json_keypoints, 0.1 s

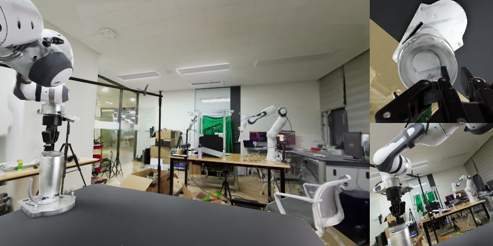R 494 590 296, 2 1 -100, -68 -74 -2, 19. Camera 94 -334 383, 91 41 7, 41 -91 2
{"arm": {"points": [492.2, 589.1, 415.7, 507.3, 604.9, 296.1, 480.9, 576.1, 295.4]}}

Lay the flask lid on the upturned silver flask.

{"arm": {"points": [489.8, 586.2, 479.3, 517.0, 615.2, 359.3, 463.8, 556.3, 359.3]}}
